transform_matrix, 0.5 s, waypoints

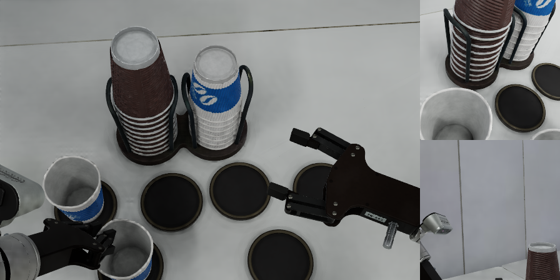R 356 -52 249, 48 88 -1, 88 -48 0, 63. L 350 178 97, 43 -47 -77, -56 -81 18, 16. Camera 110 57 782, 47 -4 -88, -8 -100 0
right matrix: 0.006 0.879 0.477 0.356 0.003 -0.477 0.879 -0.052 1.000 -0.004 -0.006 0.249; gripper: 0.063
left matrix: 0.707 -0.565 0.426 0.350 -0.363 -0.806 -0.467 0.178 0.607 0.176 -0.775 0.097; gripper: 0.016

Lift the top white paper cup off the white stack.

right matrix: 0.210 0.803 0.558 0.408 0.190 -0.593 0.782 -0.032 0.959 -0.058 -0.277 0.238; gripper: 0.064
left matrix: 0.538 -0.675 0.504 0.353 -0.326 -0.718 -0.615 0.153 0.777 0.167 -0.607 0.163; gripper: 0.057
